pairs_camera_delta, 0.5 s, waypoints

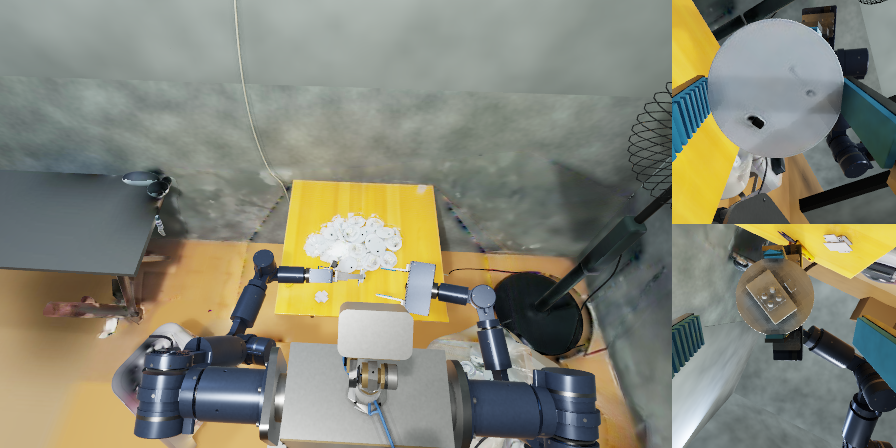R 150 187 1289, -94 -12 31, -18 97 -15, 81. L 74 174 1319, 100 3 1, 1 -12 -99, 66. Camera 1312, 0 -56 -83

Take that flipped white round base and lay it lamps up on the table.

R: position x=-24 y=-1 z=+8 rotation rx=+0.3 ry=+0.1 rz=-0.3 grip=+1 | L: position x=+5 y=+7 z=-7 rotation rx=-2.1 ry=+3.5 rz=-2.8 grip=-6
